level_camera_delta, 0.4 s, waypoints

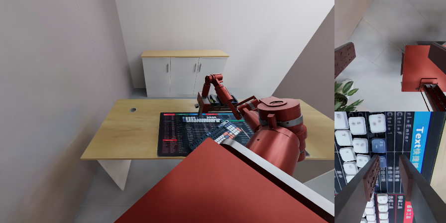R 256 607 674, 0 100 0, -1 0 100, 24. L -570 554 -21, 1 100 -1, 76 0 65, 94. Base. Head -40 40. Camera 631, 0 64 77, 100 0 0

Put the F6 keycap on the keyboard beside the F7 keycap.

R501499515500500500499 L500500500500500500500 B500500500 E501500
